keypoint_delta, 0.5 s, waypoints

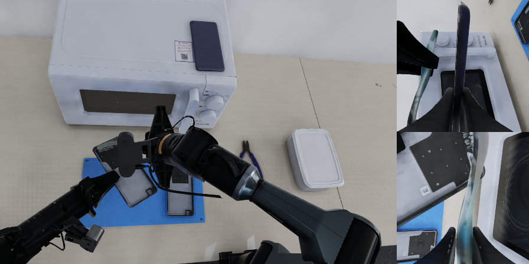R 27 641 269, -27 88 38, -14 -43 89, 14. L -46 671 199, 70 18 69, -16 98 -10, 6. Camera 867, 19 88 43, 98 -21 0

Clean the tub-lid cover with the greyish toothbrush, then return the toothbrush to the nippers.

R503496500496493511500505487 L500500500501494501499505500
